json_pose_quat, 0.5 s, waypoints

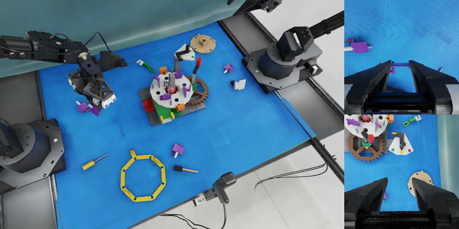R 92 -247 298, 23 54 -81, 97 -3 25, 37. L 57 228 88, -10 13 -99, -85 -53 2, 27. Camera -331 135 646, 42 -20 -89, -39 -92 2
{"right": {"position": [0.092, -0.247, 0.298], "rotation": [0.109, -0.659, -0.687, -0.287], "gripper": 0.037}, "left": {"position": [0.057, 0.228, 0.088], "rotation": [0.031, -0.870, 0.486, 0.077], "gripper": 0.027}}

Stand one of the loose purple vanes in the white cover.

{"right": {"position": [0.068, -0.184, 0.332], "rotation": [0.179, -0.573, -0.766, -0.230], "gripper": 0.038}, "left": {"position": [0.058, 0.194, 0.119], "rotation": [0.034, -0.758, 0.648, -0.067], "gripper": 0.000}}
